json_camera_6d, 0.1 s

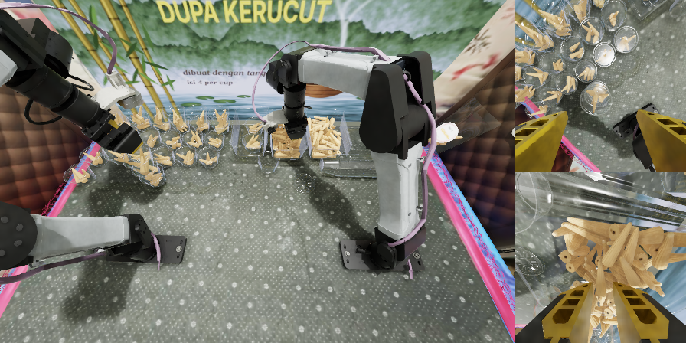R 123 -130 646, 14 48 87, -17 -85 50, 26. L -318 -83 456, 17 34 93, 80 51 -33, 90. Camera 557, -1 -52 -85
{"right": {"position": [0.123, -0.130, 0.646], "rotation": [-0.975, 0.218, 0.040, -0.169, -0.849, 0.500], "gripper": 0.026}, "left": {"position": [-0.318, -0.083, 0.456], "rotation": [0.581, -0.793, 0.184, 0.796, 0.506, -0.332], "gripper": 0.090}}

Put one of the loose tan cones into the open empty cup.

{"right": {"position": [0.129, -0.122, 0.657], "rotation": [-0.971, 0.232, 0.056, -0.169, -0.835, 0.524], "gripper": 0.025}, "left": {"position": [-0.318, -0.083, 0.456], "rotation": [0.582, -0.792, 0.184, 0.795, 0.507, -0.332], "gripper": 0.090}}
